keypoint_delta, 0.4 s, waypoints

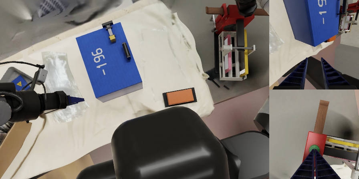R 384 923 445, 39 92 8, 21 0 -98, 5. L -187 918 117, 68 70 22, 70 -71 12, 36. Camera 1110, 0 99 17, 100 0 0

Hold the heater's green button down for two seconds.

R500500500501500496499500504 L458529451521468488527485491
